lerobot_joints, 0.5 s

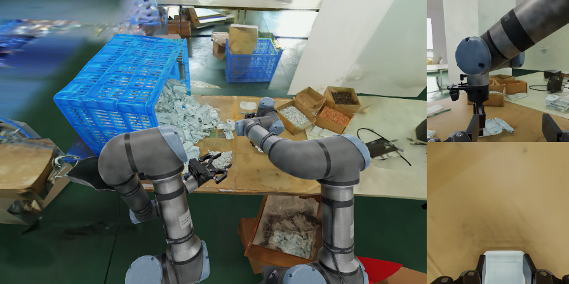R joints -75 -131 -80 -59 90 -40, 725 -191 19, 0 0 -100, 82 -57 0, 43. L joints -70 -127 -144 91 20 0, 450 4 223, 64 -77 0, -77 -64 0, 71. Camera -61 47 982, 63 1 -78, 5 -100 2
{"right_j1.pos": -74.6, "right_j2.pos": -131.4, "right_j3.pos": -80.0, "right_j4.pos": -58.9, "right_j5.pos": 89.7, "right_j6.pos": -40.2, "right_grip.pos": 49, "left_j1.pos": -69.8, "left_j2.pos": -126.8, "left_j3.pos": -144.1, "left_j4.pos": 90.5, "left_j5.pos": 19.6, "left_j6.pos": -0.2, "left_grip.pos": 81}

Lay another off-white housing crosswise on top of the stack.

{"right_j1.pos": -72.7, "right_j2.pos": -134.5, "right_j3.pos": -74.2, "right_j4.pos": -61.6, "right_j5.pos": 89.8, "right_j6.pos": -38.2, "right_grip.pos": 4, "left_j1.pos": -69.8, "left_j2.pos": -126.8, "left_j3.pos": -144.1, "left_j4.pos": 90.5, "left_j5.pos": 19.6, "left_j6.pos": -0.2, "left_grip.pos": 80}
